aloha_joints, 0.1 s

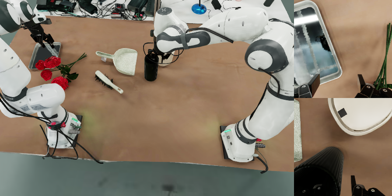R joints 38 25 13 -102 -5 125 53, 412 -24 179, -1 0 -100, 2 -100 0, 42. L joints 22 17 1 -116 -3 121 37, 499 741 147, -15 -15 -98, -17 -97 17, 70. Camera -289 14 1030, 45 2 -89, 7 -100 1
[0.393, 0.305, 0.011, -2.018, -0.059, 2.110, 0.653, 0.82, 0.668, 0.438, 0.226, -1.773, -0.092, 2.179, 0.920, 0.49]

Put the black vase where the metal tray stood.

[0.335, 0.188, -0.007, -2.141, -0.006, 2.125, 0.558, 0.82, 0.668, 0.439, 0.226, -1.765, -0.091, 2.172, 0.920, 0.02]
